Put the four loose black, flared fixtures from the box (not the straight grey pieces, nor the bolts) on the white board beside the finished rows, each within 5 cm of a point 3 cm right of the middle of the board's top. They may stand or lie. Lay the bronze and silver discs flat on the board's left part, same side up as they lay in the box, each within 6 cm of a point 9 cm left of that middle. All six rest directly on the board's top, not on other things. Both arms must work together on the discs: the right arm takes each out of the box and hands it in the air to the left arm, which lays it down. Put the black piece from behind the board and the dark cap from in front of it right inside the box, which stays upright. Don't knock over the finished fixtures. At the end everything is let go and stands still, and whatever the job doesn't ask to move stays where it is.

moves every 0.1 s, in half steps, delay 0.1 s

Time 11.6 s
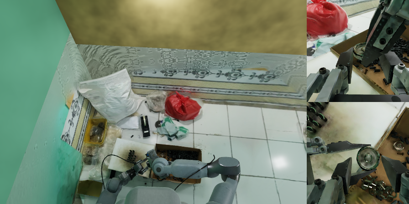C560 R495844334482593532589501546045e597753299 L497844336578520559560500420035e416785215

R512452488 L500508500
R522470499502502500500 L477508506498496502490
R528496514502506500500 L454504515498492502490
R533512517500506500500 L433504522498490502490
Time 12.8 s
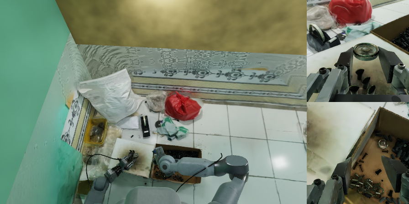C560 R506842339484593534592501540045e604746299 L468847345569525568570500429035e408781216

R540524522500508498500 L429504523497490505490
R537526521500508498500 L430504521497490505490
R535528519500508498500 L429504523496490503490
R535528519500508498500 L425504523496490503490
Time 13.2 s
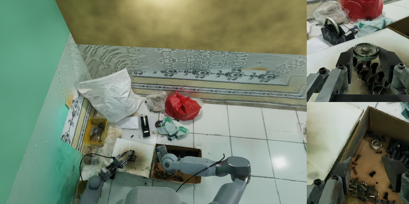C560 R512847343486593534593501536045e606746297 L454847349563529572575499434035e405780216

R526520514502506498500 L450504516498492502490
R524528515502508500500 L452512515498492502490
R522540515500508500500e498508498 L444524517496490503490
R526538512498508498500e496506501 L448520516496492503490
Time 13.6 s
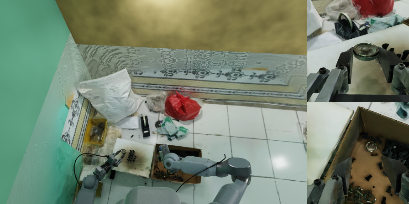C560 R515851345487593536595501533045e606747296 L444849352559531575578500438035e403779218

R517542516500506498500 L467530511498494502490
R511554517500508498500 L477542508
R510566513500510498500 L488546502
R510568513500510498500 L496540501498496500490
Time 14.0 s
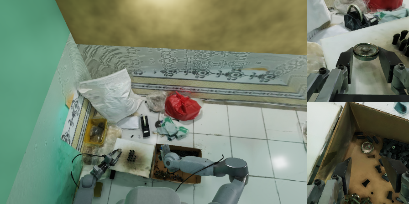C560 R517860348488593536596501528045e603750296 L437855354556532576580500441035e403781221

R510564511500508498500 L502522500498498500514
R510556511500506498500e478536489 L502506500500500500511
R508550511e480534487 L500500502500500500509
R505548509500506498500
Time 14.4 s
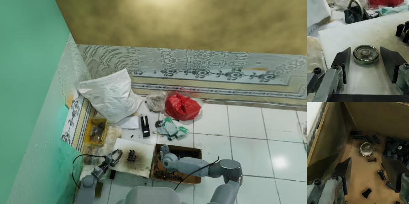C560 R517871350490593536597501524045e599756295 L437859354555533576581500441043e405782223

R506544511500506498500 L497492496
R505544509 L497484496
R509528509 L493470495
R510512502 L493464493
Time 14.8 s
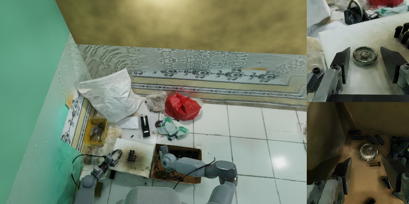C560 R517879352491593536598501522045e595761295 L437856353556533576581500441044e404781221

R508504501 L493466493
R506502501 L495474495
R506502501 L495480497
R506502501 L496482499
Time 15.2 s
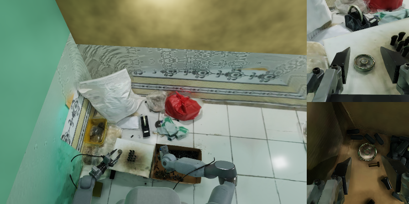C560 R517880352491593536598501522045e594761295 L436851352556533576581500441044e402778218

R506502501 L496484499
R506502501 L495484497
R506502501 L495484497
R504502501 L496488499
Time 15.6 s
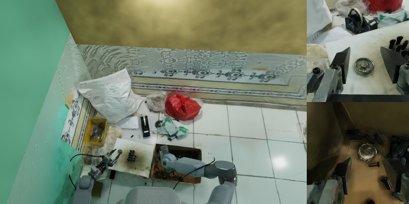C560 R517880352491593536598501522045e594761295 L436848352556533576581500441044e401777216

L496492501
hold
hold
hold
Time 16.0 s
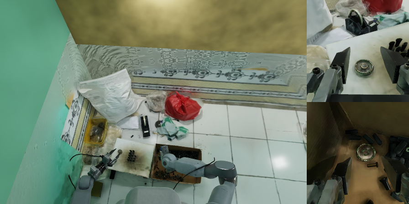C560 R517880352492593536598500522045e594761295 L436847352556533576581500441044e400777216

R499522506
R496542515
R496544515
R498534514
R499518508500502500460
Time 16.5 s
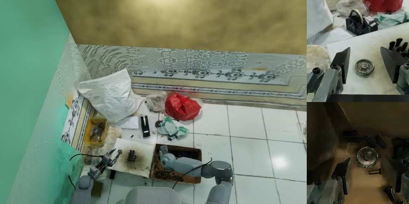C560 R517886354492593536598500522045e590764295 L436847352555533576581500441044e400777216

R498504502500502500460
R496500501500500500466
R496500499500500500467
R496500499500500502467
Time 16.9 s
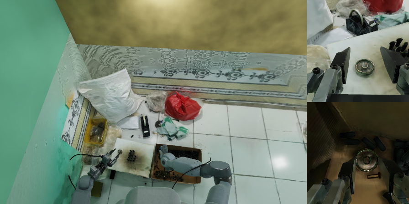C560 R517888355493593536598500521033e589764295 L435847352555533576581500441044e400777216

R496500499500500502467
R496488499
R498476498
R500448490
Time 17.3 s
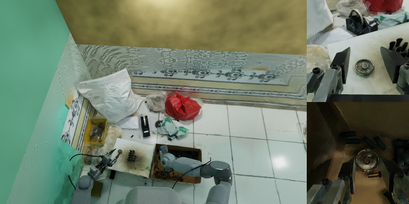C560 R517887355492593536598500521033e590764295 L435847352555533576581500441044e400777216

R501426482
R494448485e530492485
R485480494e508504489
R493498497
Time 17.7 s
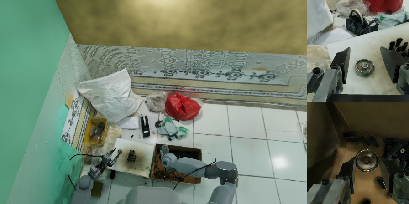C560 R518878352492593537598500521033e596761294 L435847352555533576581500441044e400777216

hold
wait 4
R499470494500496500490 L516494483502502498500
R500442490500490500490 L531488465504506497500
R496418488502486500490 L557486451503510495500
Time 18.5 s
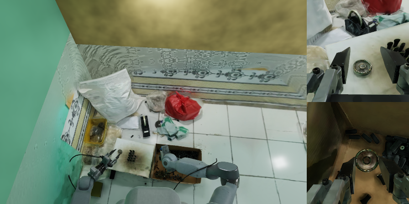C560 R518874351492593536597500523033e597760293 L437846350556532576580500440044e400776214

R491408483500486502490 L575486446503514495500
R468410473500484502490 L596484439505518493500
R453414467502482502490e512482502 L604484436507520493500
R428430454500482502490e491496509 L604486436505518493505
